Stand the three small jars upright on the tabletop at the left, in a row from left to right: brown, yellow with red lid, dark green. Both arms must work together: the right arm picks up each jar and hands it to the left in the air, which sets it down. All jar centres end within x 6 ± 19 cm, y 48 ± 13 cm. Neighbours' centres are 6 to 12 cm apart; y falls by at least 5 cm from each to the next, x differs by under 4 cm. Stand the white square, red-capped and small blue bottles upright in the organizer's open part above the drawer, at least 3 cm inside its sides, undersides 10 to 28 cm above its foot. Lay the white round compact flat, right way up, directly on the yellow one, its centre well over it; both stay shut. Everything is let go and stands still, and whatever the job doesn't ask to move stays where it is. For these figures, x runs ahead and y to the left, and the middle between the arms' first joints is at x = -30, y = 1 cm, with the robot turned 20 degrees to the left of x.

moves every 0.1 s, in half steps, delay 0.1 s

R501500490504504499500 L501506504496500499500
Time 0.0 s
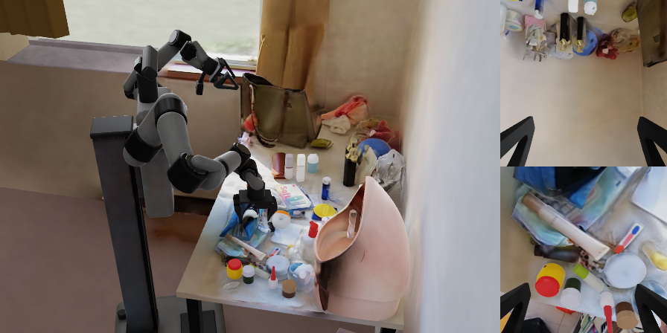C534 R499787592495600498599505512089e458697531 L483716700579560511485502599089e387733723

R503500478507510497500 L503516505490500501500
R505500466507514497492 L506522511486500502500
R501500464507514497492 L507524509486500502500e509530493
R503498466509514495495e468462495 L507522509486500502500e511534494
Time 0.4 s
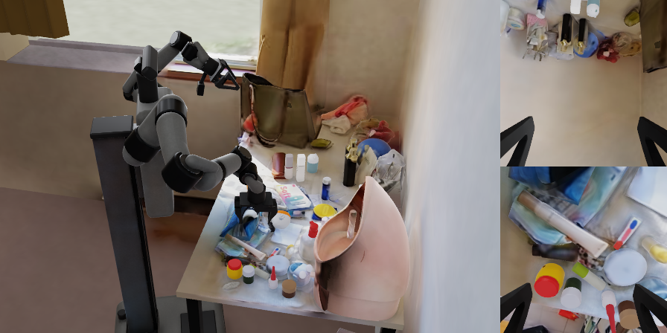C534 R500787588496600503600503506084e454695529 L484719702579561507484509598089e386736722

R503500464509514495500e470460500 L504518511488500500500
R511494469505510495500 L503512507490500499500
R517490470503510494494 L505520507488500502500
R504496470507512497494 L505520507486502502500
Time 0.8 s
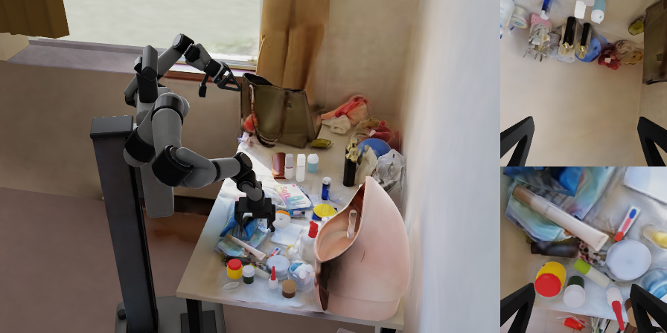C534 R500787584498600510600502500080e449689528 L485722705579562503483517597089e387741721

R510498461507516495500 L507524509484502502500
R508498459507516495500 L506524513484500500500
R505500468505512497500 L504516511488500500500
R505500468505512497493 L504516511488500500500
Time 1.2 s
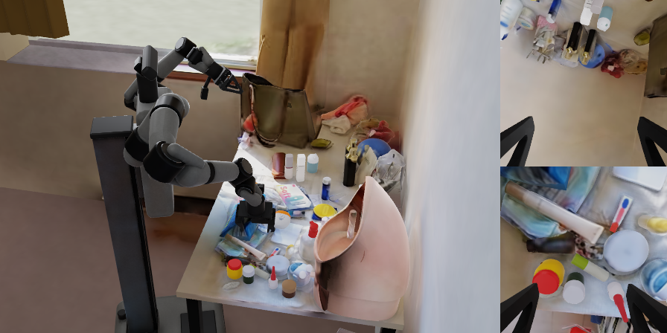C534 R501786578501599515600500492075e444686528 L486726707578563497483526595089e387743719

R507500467507514495493 L505518509486500500500
R506500460509516495500 L506524513484500502500
R506498460508516497500 L506520513484500502500
R505500466505512497500 L504516511486500500500
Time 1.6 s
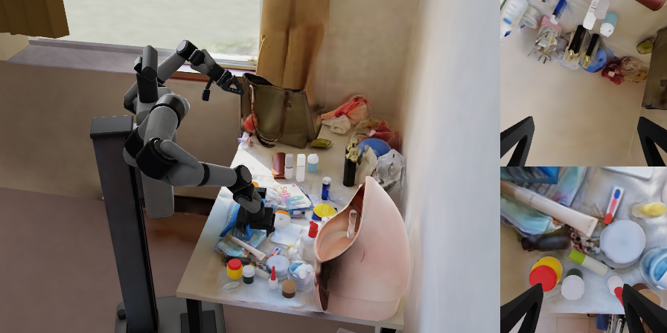C534 R501786573505598521599499484067e440683527 L488730709578563492482535592089e386746718

R507500469505512497494 L505516509486500500500
R505500468507512497494 L504520511486500500500
R504500460507514495500 L506522513484500500500
R504498460507516495500 L506520511484500500500
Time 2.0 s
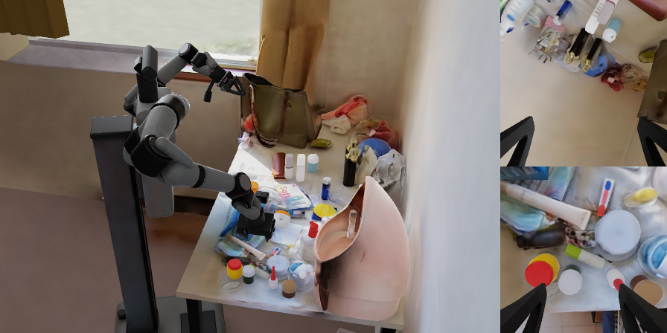C534 R503786568509596526597497477061e437681527 L489734712577562486481543588089e386748717

R503500468507514497500 L505516509488500500500
R500502470506512499493 L505516509488502500500
R501502468506512499493 L506518511484502500500
R502502462507514497500 L506522513482500501500
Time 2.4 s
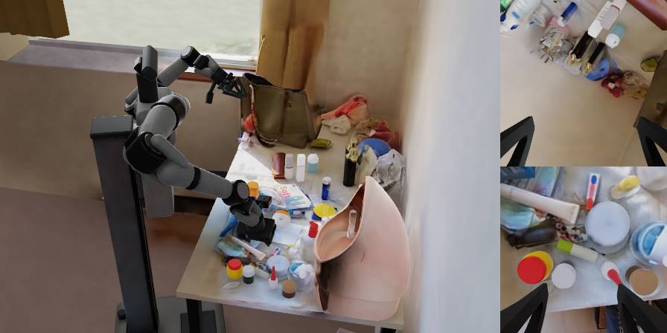C534 R504786563513594530595497470056e435680528 L490737714577560481481551584089e387750716

R500502462508516497500 L506520513484500500500
R498504469506514499500 L505516509488500500500
R501502468507514497494 L505516509488500500500
R501502468507514497493 L505518509486500500500
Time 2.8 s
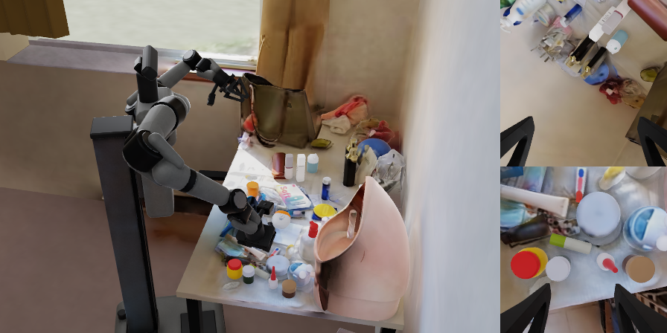C534 R505786558518592535592497462053e433678528 L491741717577559475480559578089e387751716

R500504460507514497500 L506522513484500502500
R502502462508514497500 L506520513484500500500
R500502470506512499500 L505516509488500500500e508510497
R500508470506514499494 L505518509486500500500
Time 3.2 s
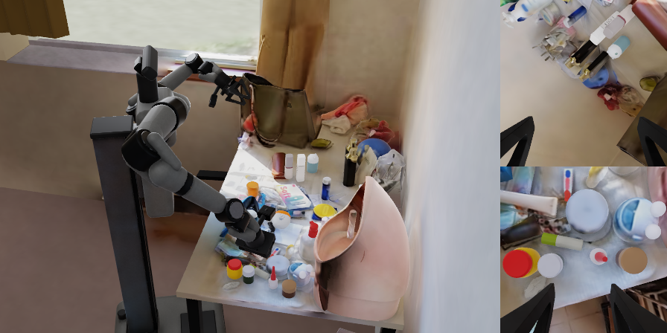C534 R506786552523589539589497455047e432678528 L493745720577556470479567571089e388753715

R502512474508514497494 L506518511484500500500
R502516470507514497500 L508522513484500500500
R502514474506514499500 L506518511484500500500
R503510480506510499500 L505512509488500500500
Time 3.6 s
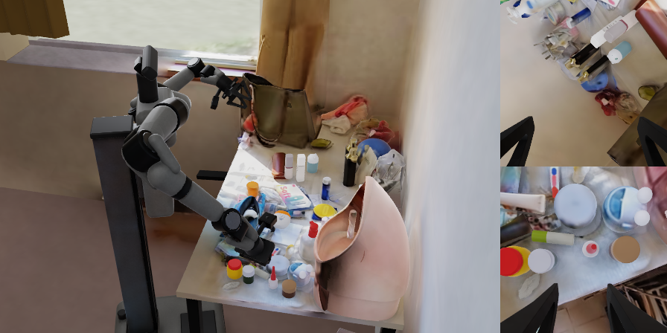C534 R507787547528587541585498447041e433679528 L494749722577553465478574564089e390755715

R503516490504506499500 L503512507490500501500
R505520497502506500500 L503510505490502499500
R504520503 L503514505490502501500
R504518501502504500500 L503510505490500499500e497492506
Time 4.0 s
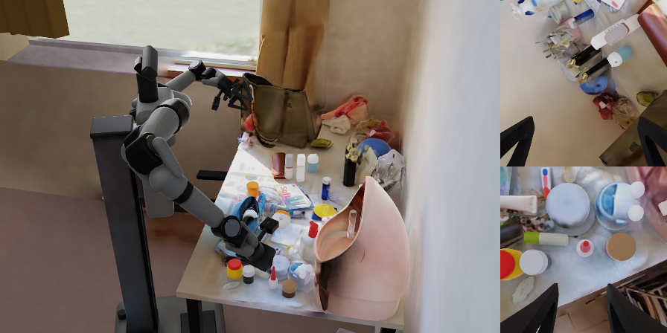C534 R508790546530585543583499444041e435681527 L495752724577551462477578559089e391755715

R505516497 L504510503492502499500e495490507
R505514497502504500500 L503514505493500503500
R506512499 L503514507493500503500
R507512497500504498500 L502512502492500501500
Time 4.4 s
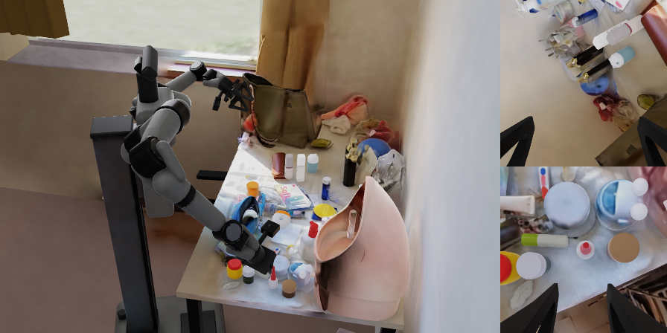C534 R508792546530585543582500443041e437683527 L496753726577549460478581555089e391754716

R507510497 L502508502494500501500
R504508499 L502506500
R504508501 L502506500496500499500
R506508501 L502506500494502499500
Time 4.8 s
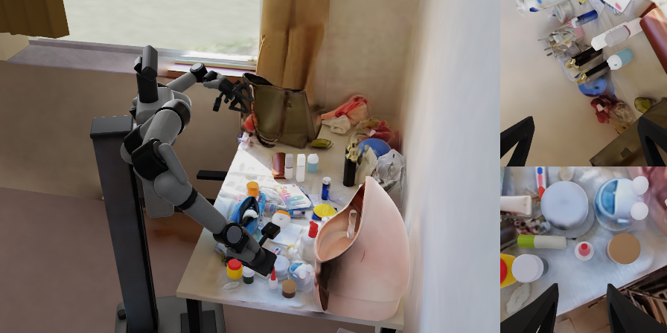C534 R509794546531585543582500442041e438684527 L496754726577548459477582552089e391754716

R506510501 L502504500e497492506
R506510499 L502504500496502501500e495490507
R506508499 L500506498
R506508499 L502506502496498501500
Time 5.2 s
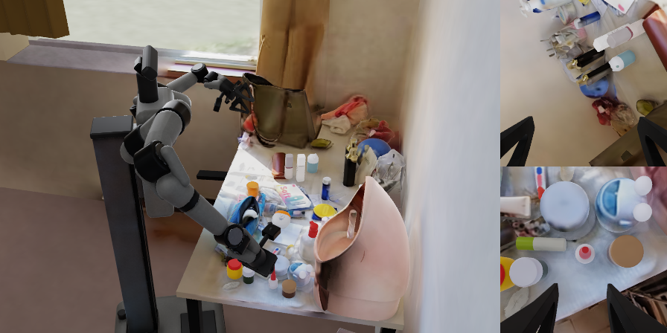C534 R510796548531584544582500442041e439685526 L496755727577547457478583551089e391753717

R506508499 L502508500
R505506497 L500508500
R505502497
R503500494
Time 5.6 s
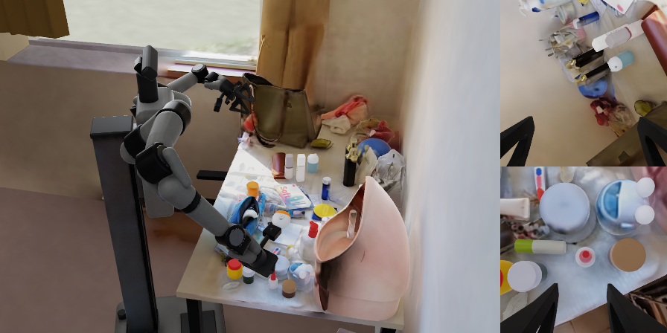C534 R510797548531584544582500443041e440686526 L496755727577547457477584550089e392753717

R503500494
R503500494
R503500494
R503500494
R501500496
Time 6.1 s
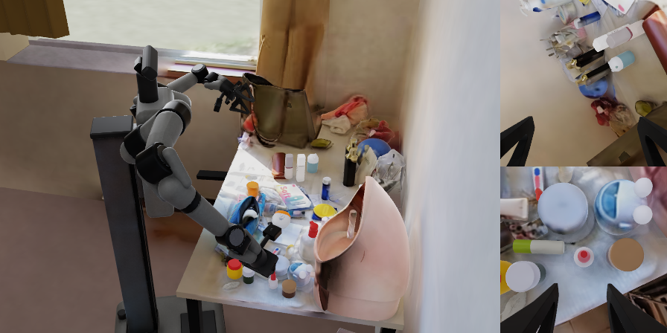C534 R510797548531584544582499442041e440686526 L496755727577546456478584550089e392753717

hold
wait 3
R503510505 L504500499496498501500
R506520511 L507500497493496503500
R506524513 L505500495493498505500
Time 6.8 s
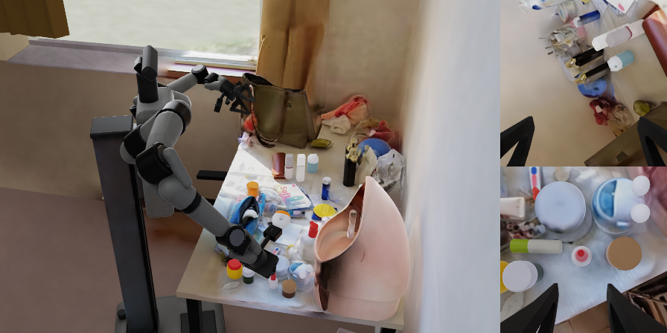C534 R511798548532584543581499442041e440687526 L497756727578546457476585547089e391753717

R506524515 L507498491493498507500
R508524511 L512496490491496507500
R510526514 L512500488489496508500
R510528516 L510500485489496508500
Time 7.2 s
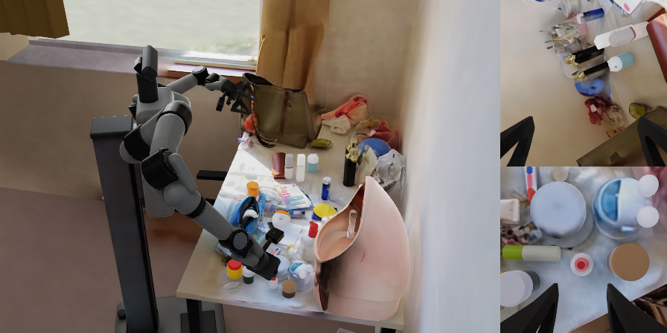C534 R512802550532584543581499441041e443690526 L498756728578545457472587541089e390752718

R506520511 L508498485493500507500
R506520511 L510498485491498507500
R508522511 L514498486487494508500e504506499
R510528514 L515500482484494510500e505508495
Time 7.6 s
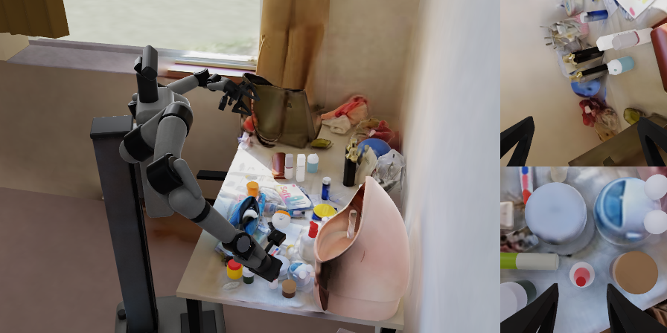C534 R514807552532584543581499441041e446695526 L501756727578546457465589531089e390751718

R506522513 L511496483489496506500
R504520511 L518488486485492508500
R505518509 L525488481478488513500
R505514507500500500492 L526494477473488516500
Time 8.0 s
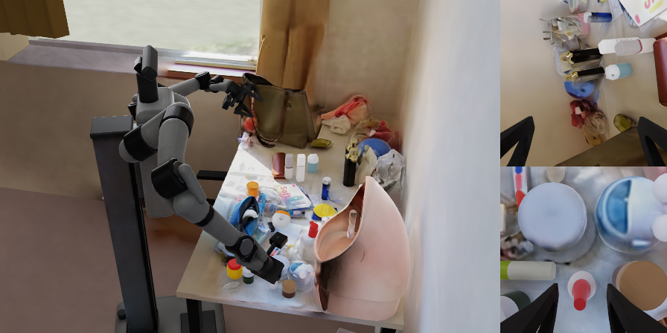C534 R516811555532584543581500441041e448698526 L504756726578545458458589517089e389752717

R501506504500500500492 L524498473473490516500
R500502498500500500484 L524498475473488516500e509512495
R500500498500498500484 L526496474473488516500e511514494
R500500500500498500484 L528488476472488514500
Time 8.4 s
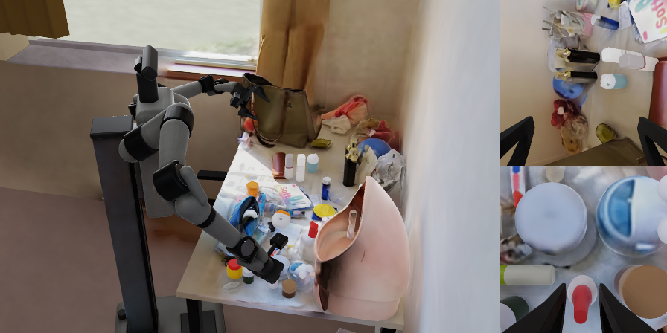C534 R516812555532584543581500441028e449700526 L508757723578546458448585498089e390753717

R500500502500500500488 L527484480472488512500
R500488502500500500489 L521488479478492511500
R500476502500498500490 L519490479480494509500
R498468502500498500494 L519488481482494510500
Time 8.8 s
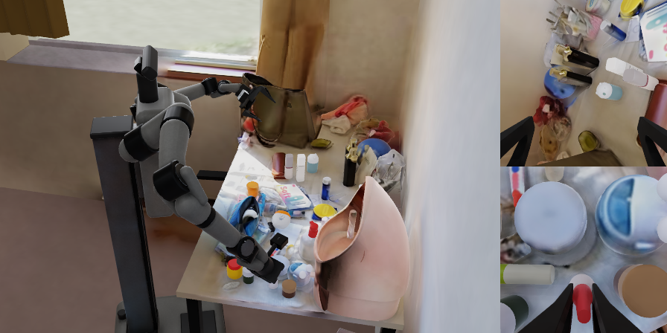C534 R516812555532584543581500441016e449699526 L514757721578546457441576474089e391754717

R501474496500500500494 L513488482489498504500
R498478498500500502494 L508488485494500501500
R496476501 L506490485493500503500
R499466504 L509490483491498505500
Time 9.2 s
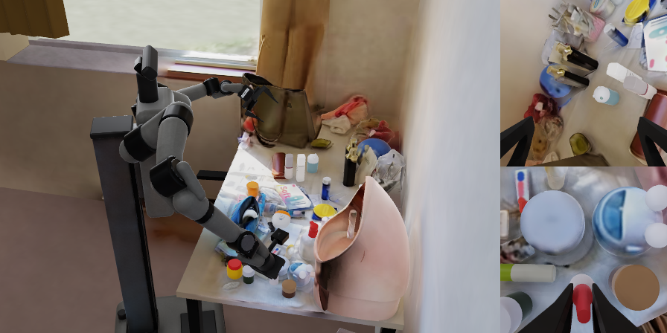C534 R516808555532584543581499441016e447696526 L516757720578546457439572466089e392754717

R500466500 L511486483492498503500
R498468500 L511488483492500503500
R496468499500502500490 L510488485492500503500
R498472500 L508486485492500501500
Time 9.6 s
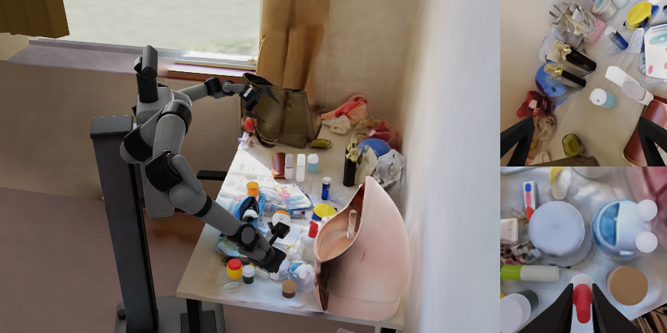C534 R517801555532584543581499441016e445692526 L517757719578546457438567459089e393754718

R500472500 L509486483492500501500
R502472500502502502490 L510486485492500501500e504488511
R506468503502504502490 L510486485492498501500e504486513
R508468501 L510490487493498503500
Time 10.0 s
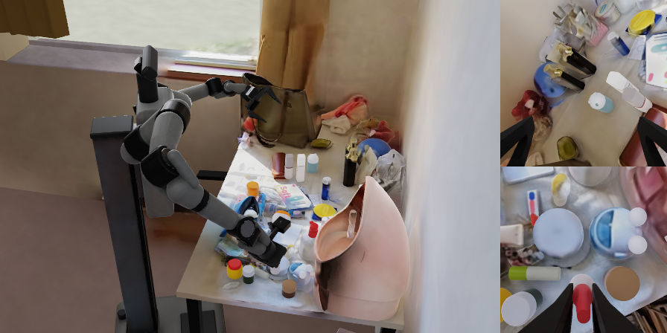C534 R517796555532584543580500440016e443688526 L519756718578545457438563453089e394754718

R508466503 L508492485493498505500
R508466503500502498490 L508492485493500503500
R510464503 L509488481492500501500
R508474503 L508486485
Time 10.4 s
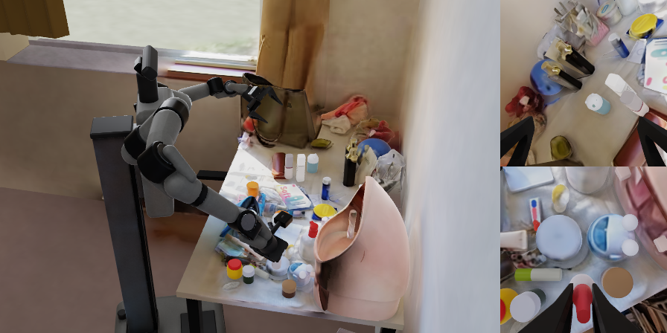C534 R518791556533585542579500439016e441686527 L520757717578545457438558448089e394753719

R512474502500504500490 L508486485496502501500
R512472504 L508488487493500503500
R515466506502504500490 L510488485493500503500
R516464504 L511488483494500501500e506484513
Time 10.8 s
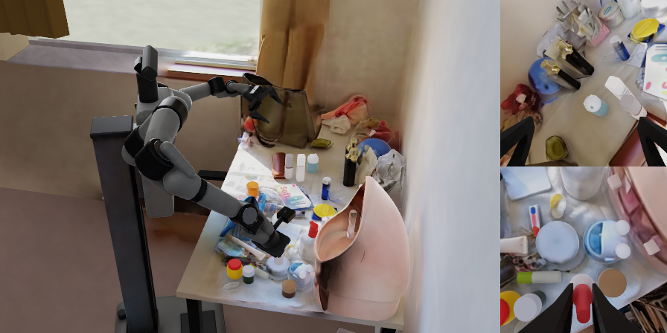C534 R520786556533585541578500437016e440684527 L521757717578546457437554444089e395752720

R514466504500504498490 L511486483494500501500e506482515
R516468504500504498490 L508488485493500503500
R516468504500504500490 L508490487493500503500
R516468502500504500490 L508488485494500501500
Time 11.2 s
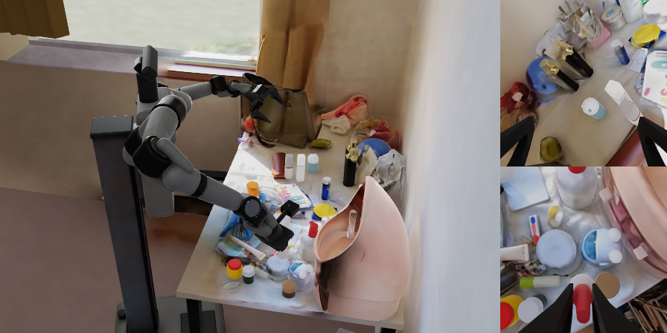C534 R523781556534585540576500435016e439682527 L522757716578545457438550440089e396751722

R515468506500504498490 L509488483494500501500
R515470508 L509486483492500503500
R517470507500504500490 L509488483492500503500
R519468507500506498490 L510486485494498501500e508484513
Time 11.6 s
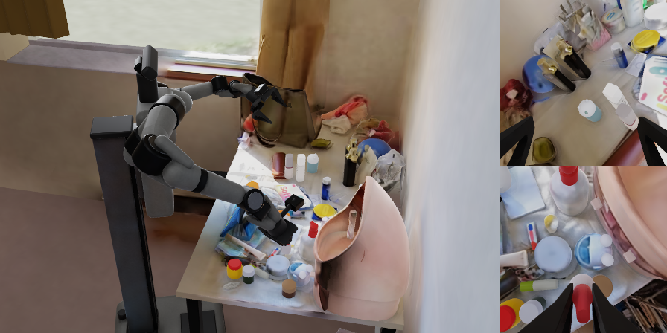C534 R526776556536585539574500432016e438681527 L524757716578545457438545436089e398750722

R519468509 L510488485494498501500e508482513
R519470511502504498490 L509490483493500503500
R519468509 L508492485493500503500
R517472507500504500490 L508488485494500501500
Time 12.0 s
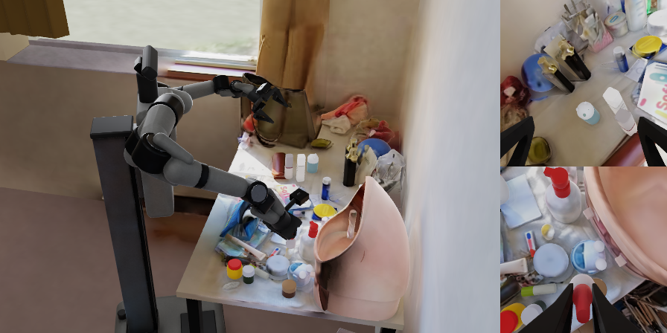C534 R529770557537585538571500430016e438680528 L525757715578545457439540431089e399749724

R521474507 L510486485492500503500
R525478510500504500490 L511486481489498504500
R527478508 L513486484489496504500
R527478508500504498490 L514484484490498503500e514482514
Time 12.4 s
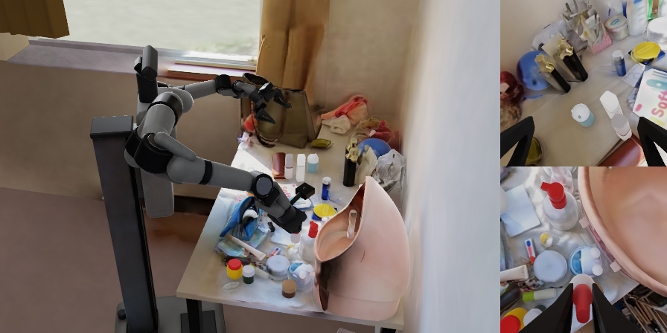C534 R533766558538585537569500428015e440680528 L527757714578545457441533427089e400748724

R527478508 L513486484490498503500e514480514
R519484507 L508490487
R519488505500504498490 L510490489493498503500
R525490506 L512490488489496504500
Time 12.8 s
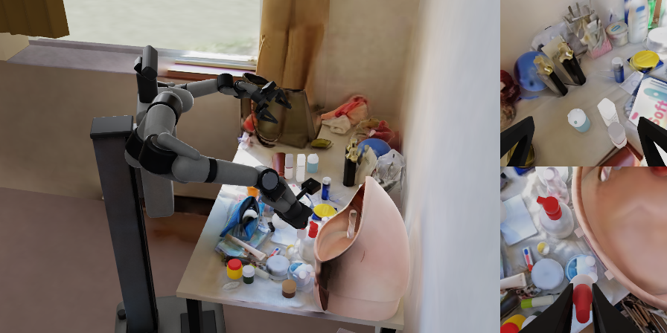C534 R537764560539585536568500427015e442681528 L528756712578544457442528423089e402746726

R533488509 L514488486489496504500
R533488511500502500490 L514486488489496504500
R527490510500504500490 L512488488489496504500
R527492510 L514488490489494504500e516482513
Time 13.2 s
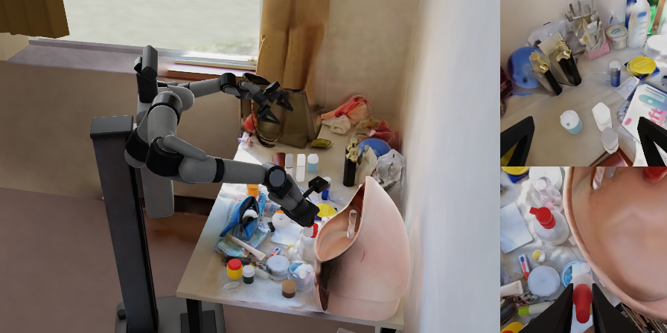C534 R542762561539585535566500425015e446683528 L530757711578545456444519419089e405745727

R529496510 L514492490489494506500e518480513
R533498509500502500490 L514498490493494509500
R533500509 L514494490493494509500
R529500510500502500490 L512492490493496507500
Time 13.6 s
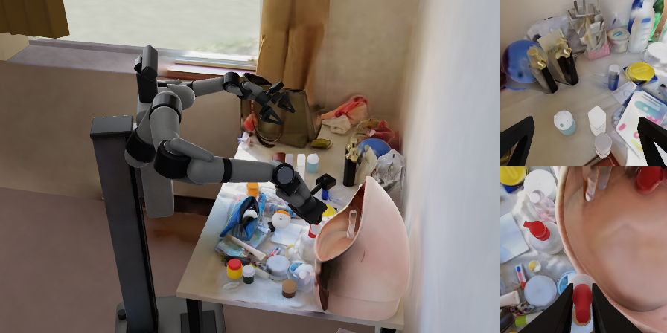C534 R548761562540585535565500424015e450685529 L533758709578547458448510415089e408744728

R525506510 L513494492495494507494
R525510508 L513502492497494510494
R527512508500502500490 L512504488499494510500
R527512510 L511500492499494510500
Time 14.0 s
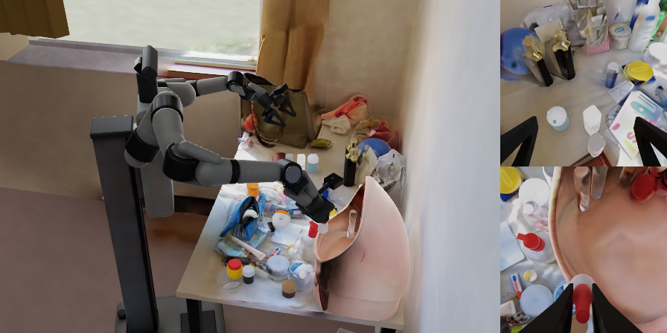C534 R553762564541584535564500424015e455688530 L534760708576551459451504413083e412742729

R525510508 L512498490497494508500
R525514508 L511500492499494508494
R525516508 L509506491501494510494e523476509
R523518509500500500490 L508508489503496510500e525474510
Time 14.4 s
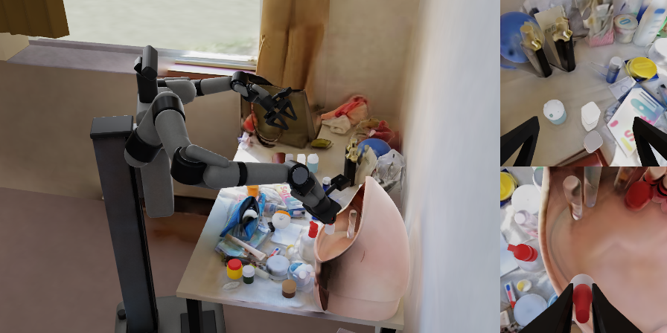C534 R559764565542584534563500423015e460692532 L536763706574557464456500410079e416740730

R521520511 L507506493504496511500
R521516509 L509504495504496511500
R519518509 L511504496505494509493
R519520511 L511504492505494509493
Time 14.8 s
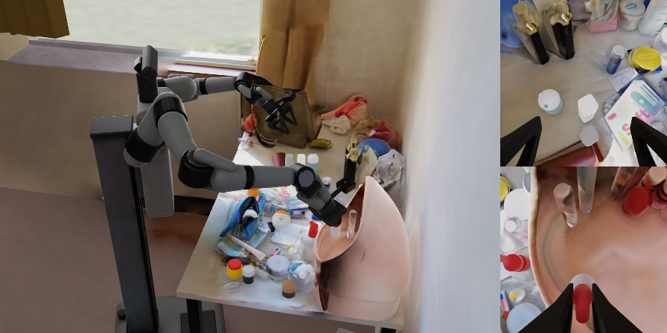C534 R563767566542584534563500422015e463695534 L536767705569564467459498409077e420737731

R519524511 L509506491504496511500
R519524511 L511506494505496509500
R519520511 L512502498507494507500
R519520509 L511504494505496509494
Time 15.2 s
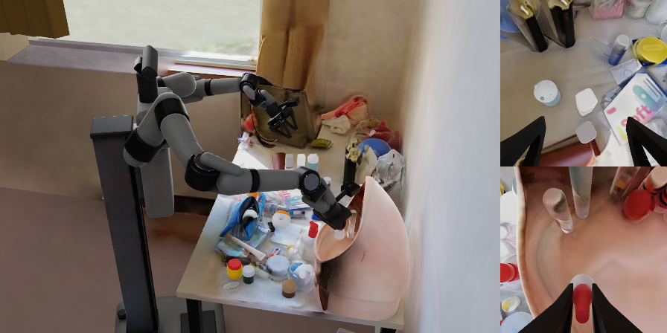C534 R567772567542584534563500422015e468699536 L537772704564572473463497407069e426737729

R519522511 L511506494505496509494
R517524511 L511504496507494509500
R517522511 L511506494505496509500
R517518511 L511504492503496507500
